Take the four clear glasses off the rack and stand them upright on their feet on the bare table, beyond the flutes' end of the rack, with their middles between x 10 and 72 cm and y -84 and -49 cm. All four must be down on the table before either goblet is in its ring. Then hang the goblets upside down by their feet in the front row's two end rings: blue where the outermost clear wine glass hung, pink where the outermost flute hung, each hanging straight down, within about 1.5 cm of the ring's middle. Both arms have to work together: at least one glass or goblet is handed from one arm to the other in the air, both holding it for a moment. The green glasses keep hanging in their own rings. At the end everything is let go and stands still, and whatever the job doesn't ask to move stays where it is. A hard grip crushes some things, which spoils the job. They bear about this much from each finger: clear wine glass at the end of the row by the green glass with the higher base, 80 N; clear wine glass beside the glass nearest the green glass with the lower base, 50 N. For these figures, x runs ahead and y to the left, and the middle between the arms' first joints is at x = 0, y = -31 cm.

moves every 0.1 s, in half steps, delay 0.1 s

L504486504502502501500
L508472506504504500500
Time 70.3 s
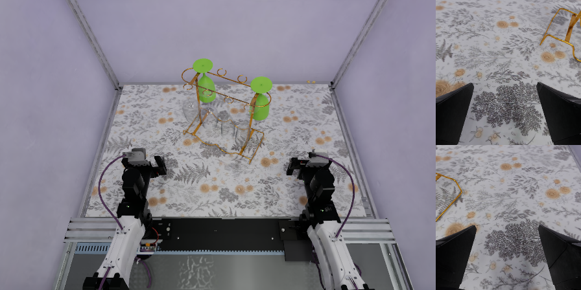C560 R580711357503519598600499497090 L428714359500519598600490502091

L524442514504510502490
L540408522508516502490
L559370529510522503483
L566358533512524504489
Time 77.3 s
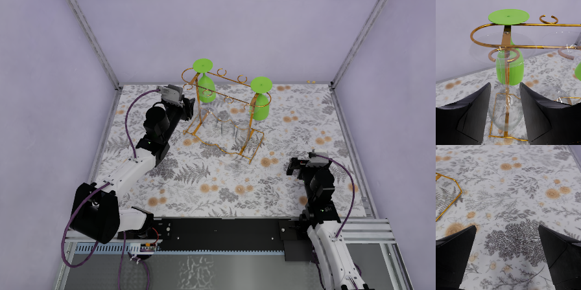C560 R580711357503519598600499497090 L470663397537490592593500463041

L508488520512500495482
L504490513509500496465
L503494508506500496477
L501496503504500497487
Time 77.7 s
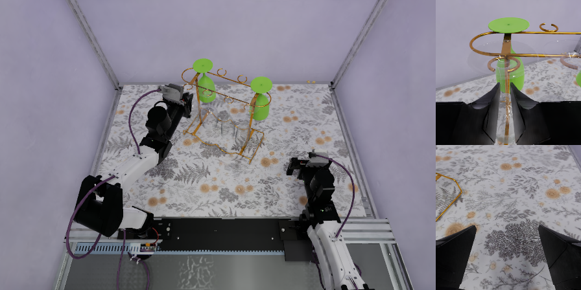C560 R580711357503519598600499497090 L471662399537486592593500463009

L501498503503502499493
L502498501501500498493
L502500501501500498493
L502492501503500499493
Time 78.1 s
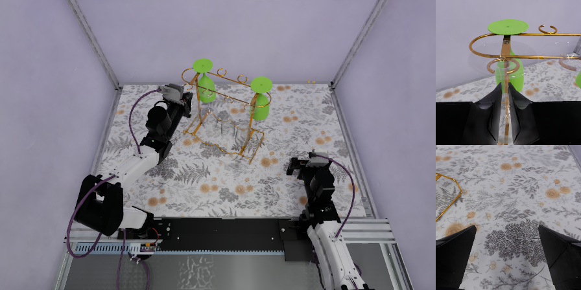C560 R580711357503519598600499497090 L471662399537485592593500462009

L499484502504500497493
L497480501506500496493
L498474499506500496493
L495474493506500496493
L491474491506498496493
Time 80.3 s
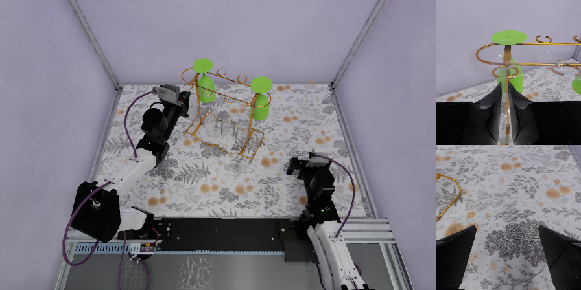C560 R580711357503519598600499497090 L469657396537480591593501463009

L494502495
hold
hold
hold
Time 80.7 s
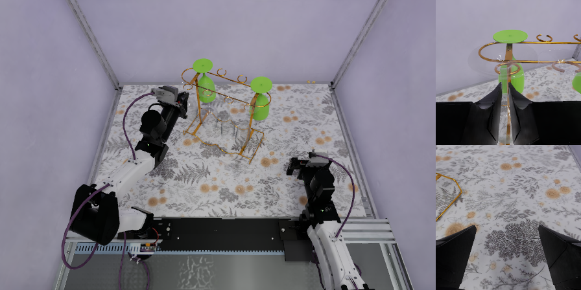C560 R580711357503519598600499497090 L468658395536480591593501463009

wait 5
R496486504503496499500 L495500493
R491470509506494496500 L490500484501498498493
R480444517511486492500 L482500473
R470414525518480487500 L479496465504496497493
R471408526521482488500 L481496475
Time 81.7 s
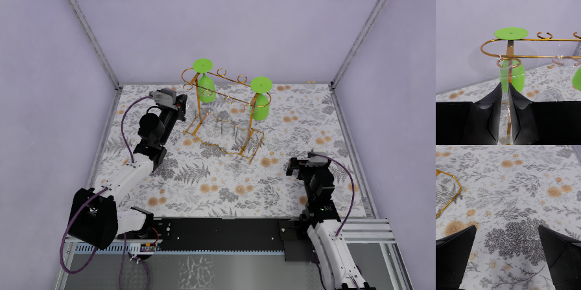C560 R579710357501521598600497500090 L466658392536479591593501464009

R462396530526478484500 L477506466
R460396531527476482500 L470518458499496497493
R458396530528474480500 L466526452
R452386530530472479500 L478520442490504488493
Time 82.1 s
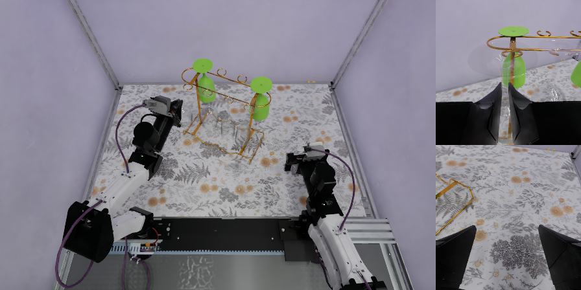C560 R574700361491515598599489511090 L461659385534477591594500465009

R447384525532472476500 L490520439483512480493
R447390521529474477500 L500530446477516479493
R444390514529474477500 L511542452468520479493
R445394508530476475500 L519550458462522479493
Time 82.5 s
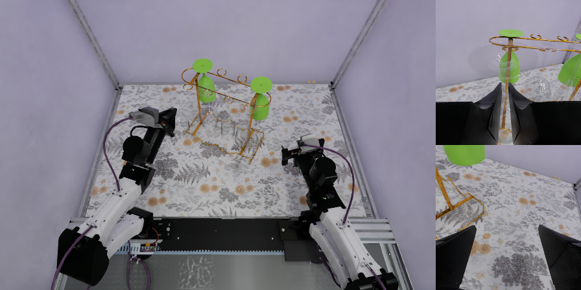C560 R566689364479508597595478523090 L459656374536473589591490460009

R448402505527478478500 L521554466461522480493
R447402498529478477500 L525552463459522479493
R447402494528480476500 L528546462457524479493
R449410490527482478500 L528542467460522482493
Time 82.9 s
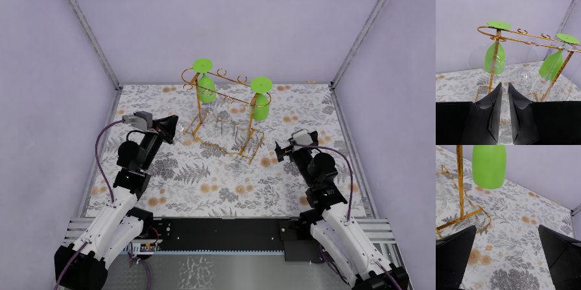C560 R557678364465501594588465533090 L461658368543480588585475453009

R449410481528482476500 L532526462461524480493
R457418479526486475500 L536508460463524479493
R462426477523488476500 L538494461466524479493
R463422471523488476500 L541478458469524478493
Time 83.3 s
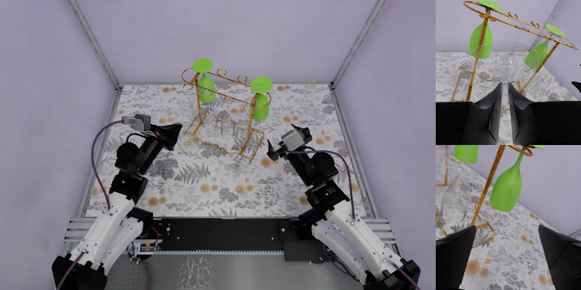C560 R546667360452495588578452539090 L464661362550488586577460450009

R465422467525488477500 L546474456469526478493
R468428466522490478500 L546478458468524479493
R469426460524488479500 L547480459467526481493
R473424455527490478500 L547480459464526482493
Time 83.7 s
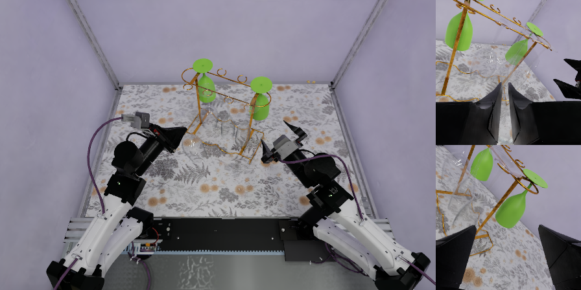C560 R539658354442491581568440542090 L470656356558491581566446447009

R477428457526490479500 L546480462466524483493
R478426454527490482500 L547480463466524483493
R481424453529488483500 L551482465463524484493
R485428454528490485500 L547484468464522487493
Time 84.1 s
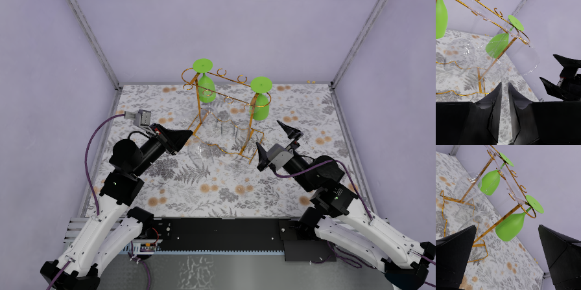C560 R532649347433488573557429541090 L476651350567493574553435447009

R483426449529486486500 L550478467462524486493
R483428445530486484500 L548476466459524484493
R488436452525488486500 L542480470464522487493
R489438445527486482500 L547474463462524483493
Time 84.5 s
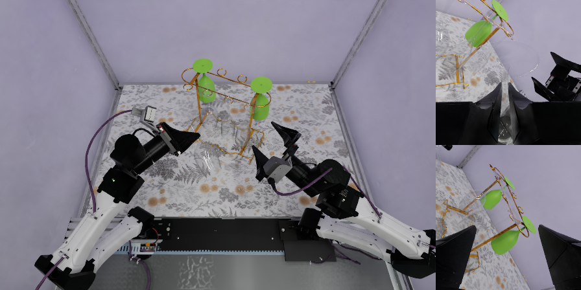C560 R526641337423484562547420537090 L482647345574498567541423452009

R490442444529486477500 L554472460457528483493
R496458458523492480500 L546476467464522487493
R498464454525490477500 L546466465465524485493
R501470453527490473500 L547464463462524483493
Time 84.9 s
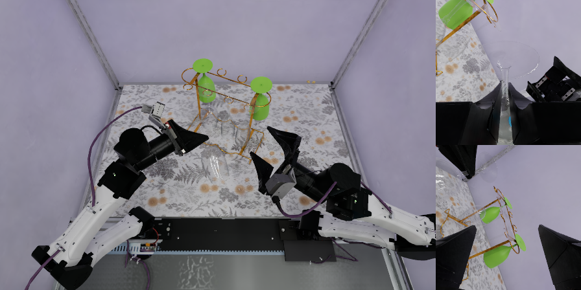C560 R523634328416483551536412532090 L488644341581501558530413460009

R503468445531484469500 L557454457456530480493
R504466437534480468500 L563446453453532479493
R511472447535484466500 L561446454453532479493
R512482454534488468500 L555450458455530482493
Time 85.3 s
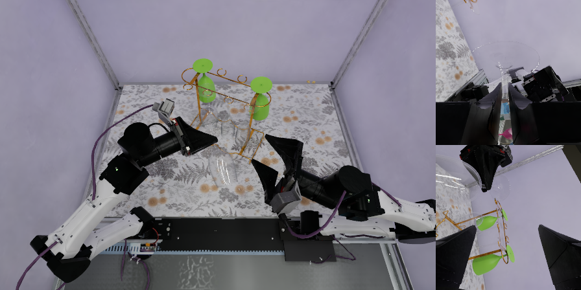C560 R522629318408488537521405522090 L497636334589501546514405473009

R512488468528492471500 L544462466462524486493
R509494482525496477500 L537466471468520488493
R507496490521498479500 L533470474471518490493
R505494489519498485500 L530470479477516493493
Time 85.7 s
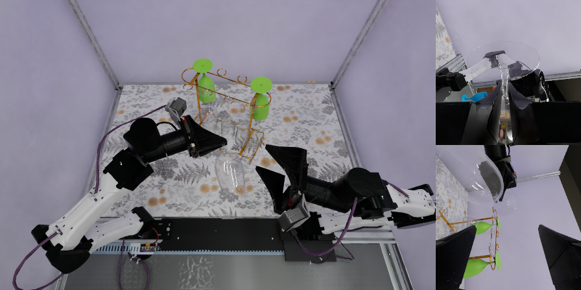C560 R523628312404495529508401510090 L502632330593500536505401487009

R504490488515496487500 L529470483480514495493
R504488493511498492500 L521478488487512496493
R501490498508502493500 L519486489487510498493
R496494498507502495500 L518492491489508499493
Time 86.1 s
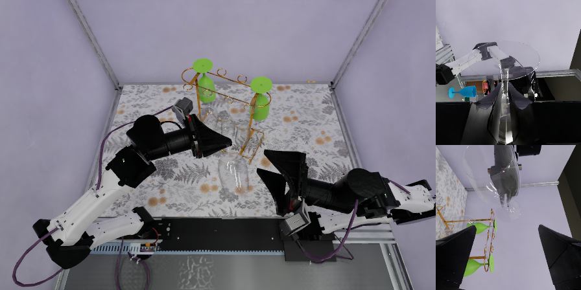C560 R522628310403499525503400504090 L504629328595500531502400494009

R492498498507502495500 L520494492489508499493
R492498498507500495500 L521494493489508499493
R494496499506502496500 L521492495491508500493
R496496500 L517492497494506499493
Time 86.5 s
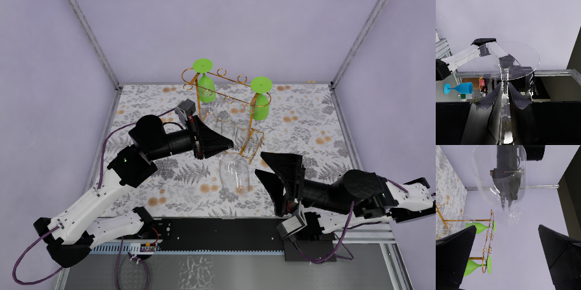C560 R520629309403501525499400501090 L506630327596501529501400499009

R500494500 L514490498496504500493
R503492504 L511488496
R504492504 L511486496
R504492506 L511486496
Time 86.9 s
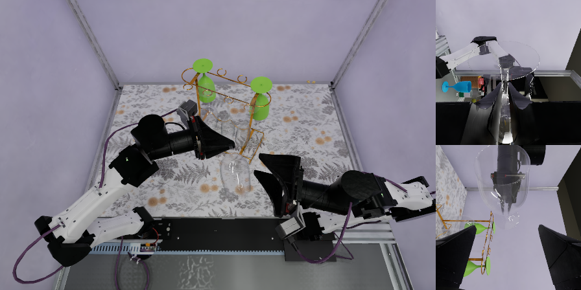C560 R520629308403501524499400500090 L506630327596501528501400501009

R502492505 L510488498
R502492505 L510488498
R503492504 L510488498
R503492504 L510488498
R503492504 L510488498
R503492504 L510488498
R503492504 L509492500
R503492504 L506500501
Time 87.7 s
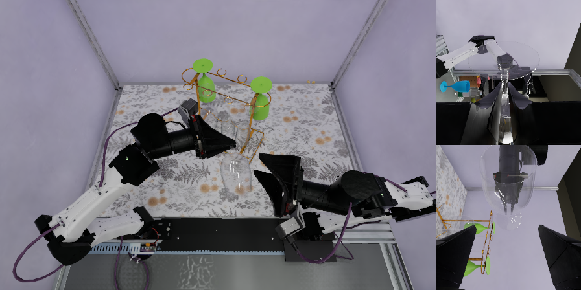C560 R520629308403501524499400500090 L507628326596500527500400500009

R502492505 L504506502
R502492505 L502506501
R502492505 L502506501
R503492504 L501506503
R503492504 L501506503
R503492504 L501506503
R503492504 L501506503
R503492504 L501506503
R503492504 L501506503
R504492504 L501506503
R505492503 L501506503
R505492503 L502504501
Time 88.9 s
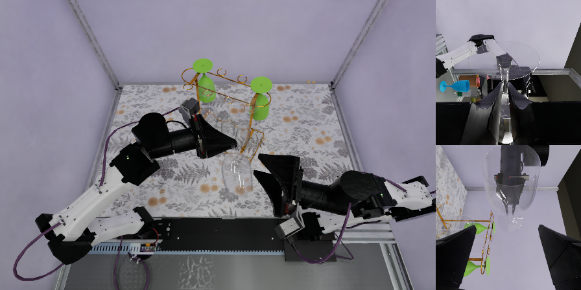C560 R520629308403502524498400500090 L507628327596501527501400501009

R504492504 L500502500
R504492504
R504492504
R504492502
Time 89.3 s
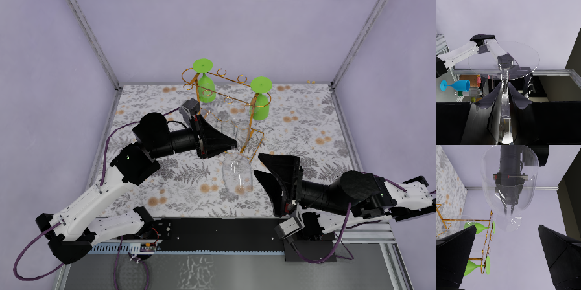C560 R520629308403502525498400500090 L508629327596502527501400501009

R504492502
R491490500
R481488502
R462486499
R450480497499500506500
R448472496498500513500
R450468497497500514500
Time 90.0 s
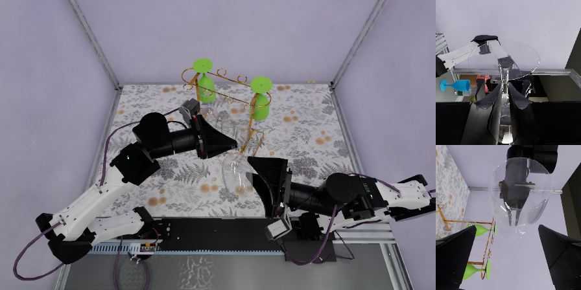C560 R512632308404506526493400499090 L508628326596502527501400501009

R457466496496500516500
R460468496497498514500
R468470497497498514500
R476470499497498514500
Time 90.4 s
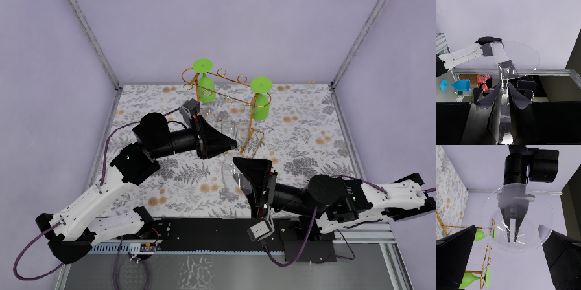C560 R504631307404505526495400500090 L508629326596502527502400501009

R488470501497498514491
R497470501498498513491
R503470499498498513493
R504476500497498510500
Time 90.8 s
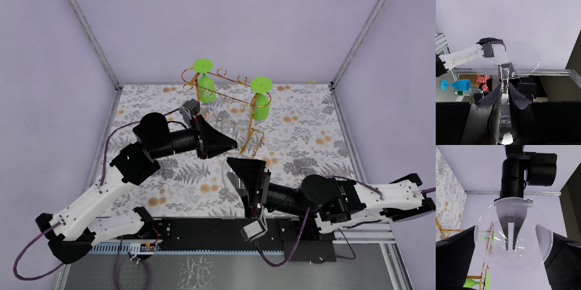C560 R502630307403503526497400500082 L508629326596502527502400502009

R504478500498500508500
R504478500498498508500
R504478500498500508476
R503478499498498508476
R504482500498500508483
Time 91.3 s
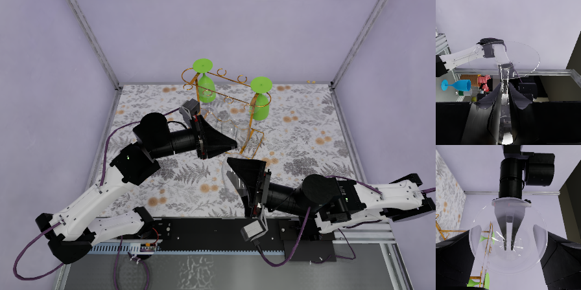C560 R502629307403501526499400500069 L508629326596503527502400501009

R503486499497498505489 L499496502
R504486500497498505489 L499496502
R503488499498498504489 L499496502
R504486500 L500496500501500498533
R504486500 L500496500501500498533
R504486500 L500496500501500498529
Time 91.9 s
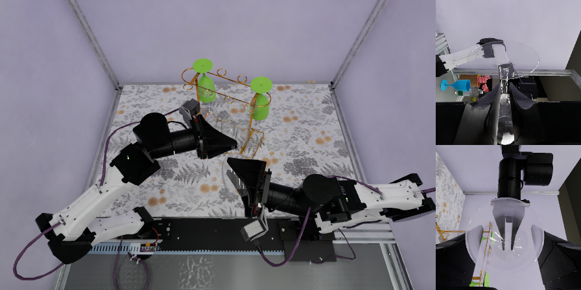C560 R502630307403502526498400500070 L508628326596501527501400501039

R504484500499500506490
R506482501498500508490 L500506500
R506482501498500508490 L500508500
R506482501498498508490 L500508500
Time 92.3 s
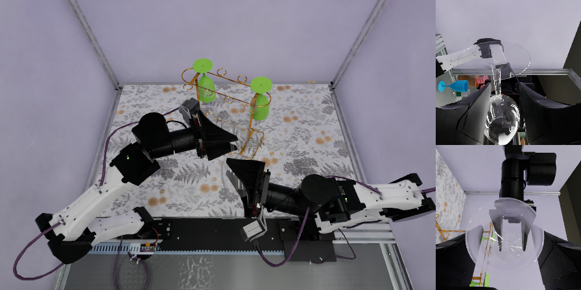C560 R502630307403502526498400500070 L507627326596500527500400501041

R521482502498498508490 L484508501
R537482503498498508490 L470510498
R560490514496502507490 L443516498504500506500
R581496525495506506490 L422530499504498509500
R571504524496506504490 L436546499502500514500
R558520540491514504490 L451572505506498523500
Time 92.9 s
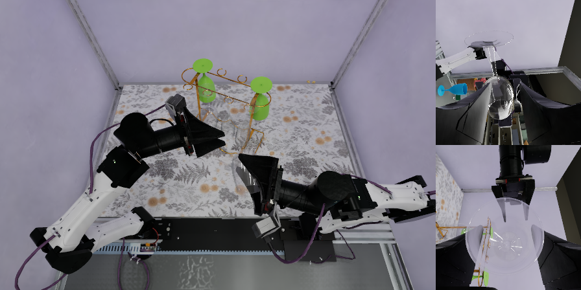C560 R513626310404496528504400501070 L496622327594494532495400494041

R546528556487522507490 L464592513509498531500
R530540560487524504490 L467602526508494533500
R539528564484526510490 L464602531513490536500
R544512564483526521490 L464596527518490536500
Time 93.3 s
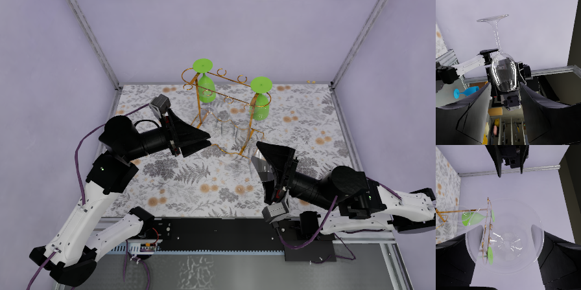C560 R520630320409496542506400504070 L489627329593498537504401485041

R537504552486520520490 L471586521515492532500
R536504554486522524490 L472588524517492533500
R538500555486522529490 L472590529519490534500
R531498545488518528490 L477586529513490531500
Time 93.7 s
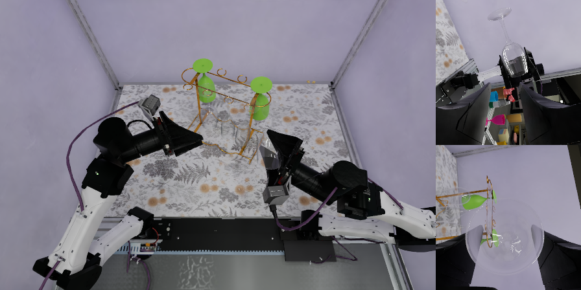C560 R527632330418494556514401510070 L484632332590502544516406471041

R538496550489522530490 L479586534515490532500
R538494550490522533490 L479586537518488536500
R531496545492518530490 L481582538513488531500
R540500554489520530490 L481584542515486532500
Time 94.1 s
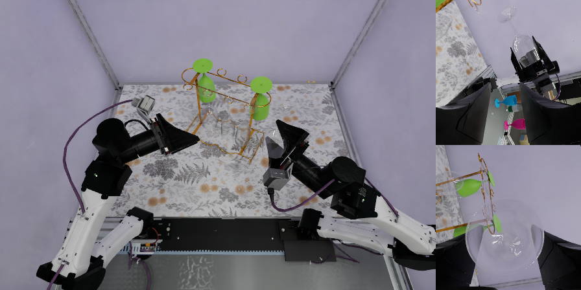C560 R534634340429490570525404512070 L481636335587505549527412460041

R538500555490518533490 L483584547517484533500
R533502550492516530490 L484578546513484531500
R530510553489516530490 L486576551515484532500
R525514557488514530490 L487576554519482534500
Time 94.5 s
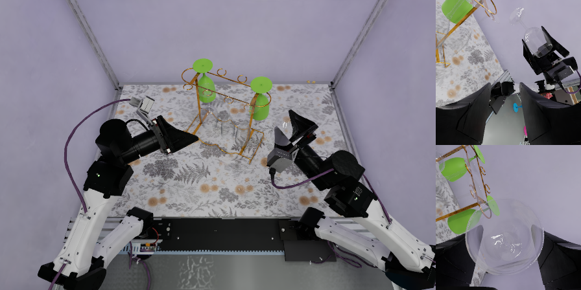C560 R542635348441487580537408512070 L479641339583507555538421452041

R522516558487514527490 L488578555515484532500
R530522566484516528490 L489576557517484533500
R526526564485512530490 L493572559520484532500
R528526561485512530490 L495568555520484532500
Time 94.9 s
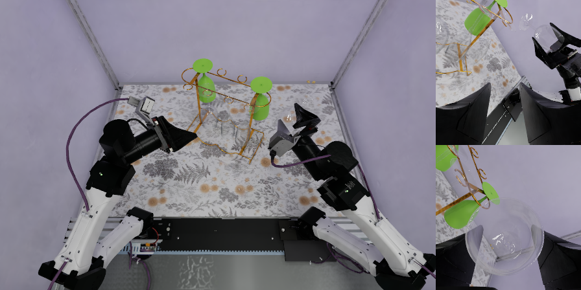C560 R547639359453489587548414515070 L477645345577509563551432447041

R531528563485512530490 L496568558522484533500
R531526563487512531490 L494566562522484533500
R533526563487512531490 L494564562522484533500
R538526563487512531490 L496562563522484533500
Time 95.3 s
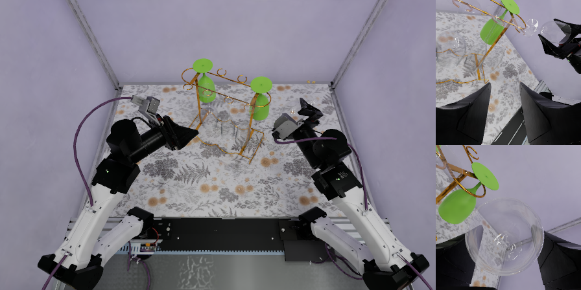C560 R554645370464494593559421518070 L478649352572509569561445443041

R538526563488512532490 L496560561522484533500
R541520561490512533490 L495556560522484531500
R546510561495514533490 L495556560522484531500
R547502562496514534490 L495556560522484533500
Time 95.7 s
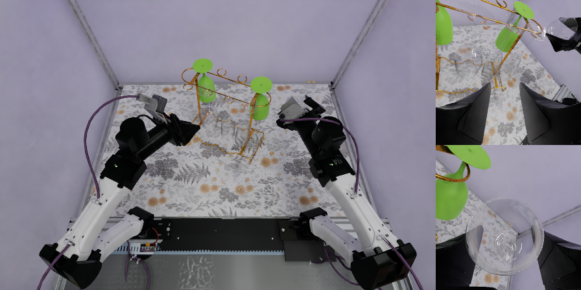C560 R562654381474503597569431521070 L478652359566508574570459442041

R551492563499516533490 L497554559522484533500
R535470542507510526490 L497550546515488528500
R534462544510510525490 L497550546515488528500
R538464546507510526490 L496552547517486529500
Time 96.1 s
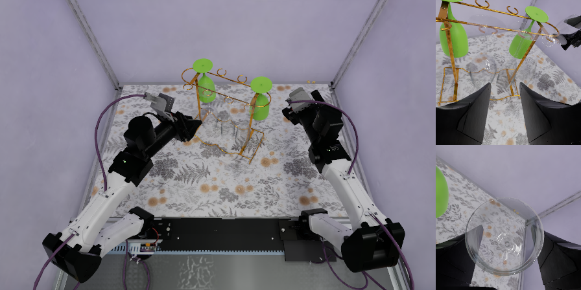C560 R570660390483508598578440518070 L478654365561505579577473442041

R551472559506514528490 L498554553518486531500
R541474547506512523490 L499556542513488527500
R538482546504512522490 L499552542512488526500
R539482546504512522490 L501548543513490524500
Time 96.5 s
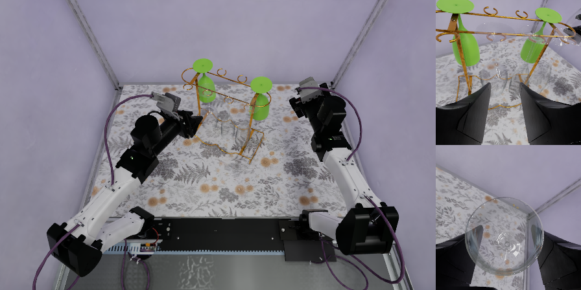C560 R577663398491512599585449514070 L479656370557502582581485444041

R551484559503516526490 L505548547514488525500
R542484546505512521490 L503552539509490522500
R540490545504512522490 L504544533507492517500
R542490546504514524490 L503532530507494513500
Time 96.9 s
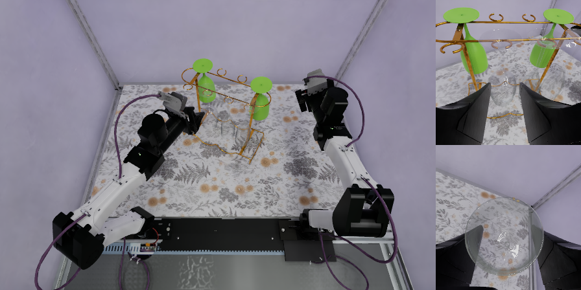C560 R585667405498517598590458509070 L480656376554499584584494446041

R554490558503518526490 L506524532508494511500
R542486546505514521490 L505532525504496511500
R542496541503514521490 L503534517500498509500
R544502542502516523490 L500532509498498508500
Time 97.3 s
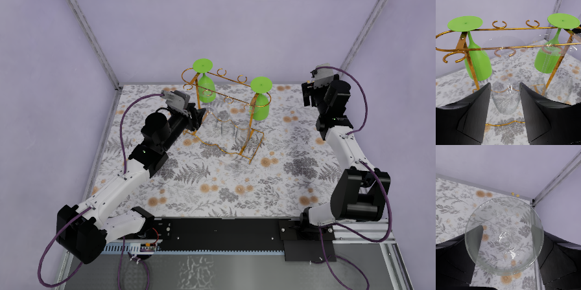C560 R592671413504521598594467503070 L481655379552495585585497447041

R556504554500520527490 L499534506496498509500
R562520555496522530490 L500540504495498511500
R564530550495522529490 L499542506493498510500
R564534546495524529490 L499542506493498510500
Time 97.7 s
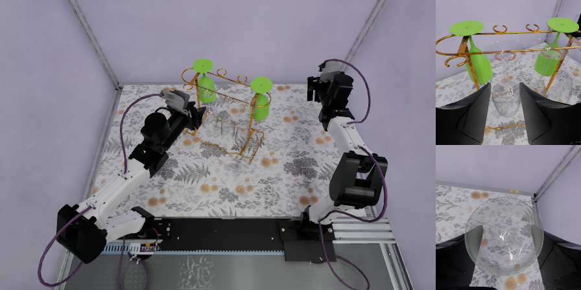C560 R600677421510526596598479495070 L481654379552493585585498448041

R547516530498518521490 L499542506493498510500
R544520529498518521490 L499544506493498510500
R546524529498520521490 L500544504492500512500
R553532538498522521490 L500544504492500512500
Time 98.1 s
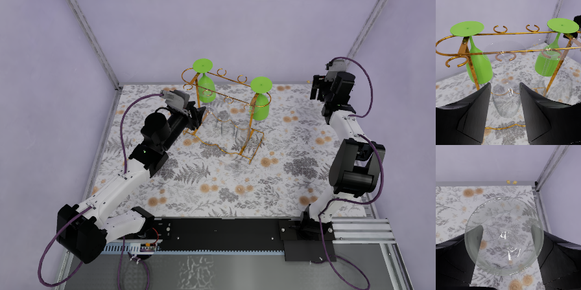C560 R606684426515532594599489488070 L481654379552493585585498448041

R548526529500520518490 L500544504492500512500
R539532520499516515490 L500544504492500512500
R533522514503514513490 L500546504492498512500
R530514517504512511490 L499546506492498512500
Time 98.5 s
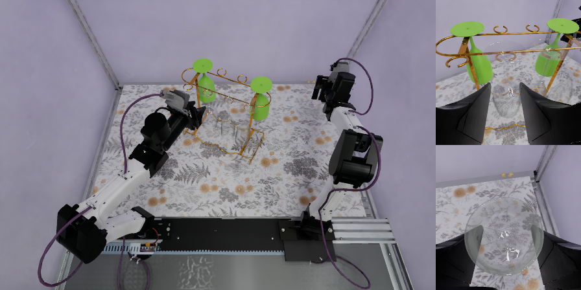C560 R612693430519538591598496481070 L481654379552493585585498448041

R529510519504512509490 L499546506492498512500
R527500518508510506490 L499544506492500512500
R521492512509510504490 L499544506492500512500
R518486509511508501490 L500544504492500512500
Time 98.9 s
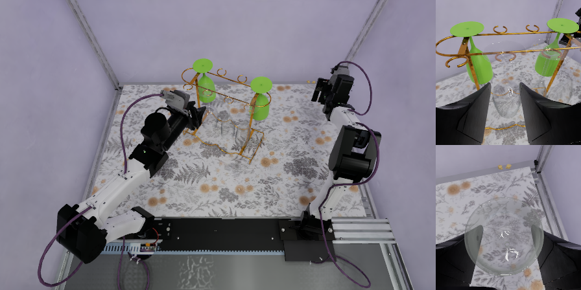C560 R614699431520542589598499478070 L481654379552493585585498448041

R516484508511506501490 L500544504493500510500
R514488507510506498490 L500544504493498510500
R513498504509506500490 L499546506491498509500
R513504504506506501490 L500546504490498511500
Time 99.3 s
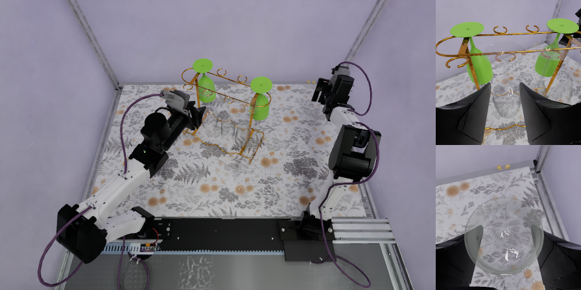C560 R614699431521541589597500477070 L481654379552492585585498448041

R513504502506506501490 L500546504490500511500
R512502499504506500490 L500546504490500511500
R512498499504504500490 L500546504490500511500
R512496499504504500490 L500546504490500511500
